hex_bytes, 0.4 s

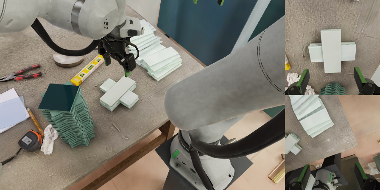R 228 388 684, -14 99 -7, 97 15 17, 91. L -89 568 536, 0 100 -1, 80 0 -59, 91. Camera 710, 0 80 59, 100 -1 0

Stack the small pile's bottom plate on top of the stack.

8008008008008008000008037F7802800800800004
